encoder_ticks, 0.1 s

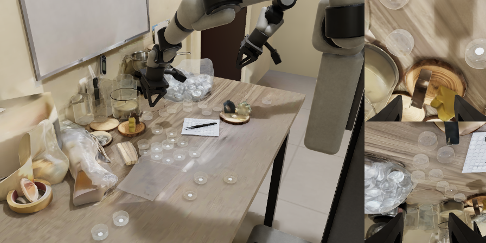R joints -99 75 -114 -129 -80 -20 -24, 312 -171 184, 48 15 -86, -30 96 0, 38. L joints -79 20 -95 -69 0 8 -45, 532 73 100, 25 -2 -97, -78 59 -21, 44. Camera -43 956 611, 40 -77 -49, -89 -46 0
924,2898,750,585,1142,1826,1773,38,1151,2274,963,1263,2047,2145,1539,44

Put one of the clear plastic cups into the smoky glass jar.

924,2898,750,585,1142,1826,1773,39,1141,2202,939,1302,1984,2149,1499,47
